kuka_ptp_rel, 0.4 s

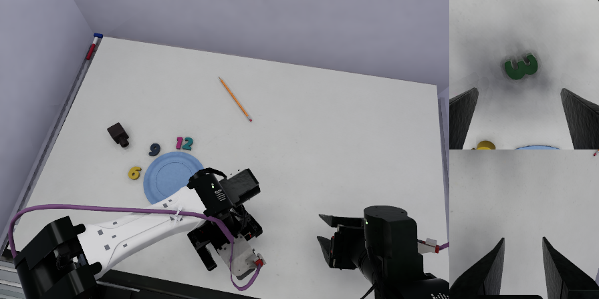R joints 18 62 52 -52 3 100, 249 -199 156, 47 7 -88, 87 11 47, 45. L joints -48 112 80 -59 29 87, 200 10 43, -36 -33 -87, -71 70 3, 90. Camera 145 1 779, 36 7 -93, 19 -98 0

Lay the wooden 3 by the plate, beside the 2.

R: GRIP(44.9)
L: PTP_REL {A1 -1.47, A2 0.61, A3 -0.50, A4 0.96, A5 0.26, A6 0.53}
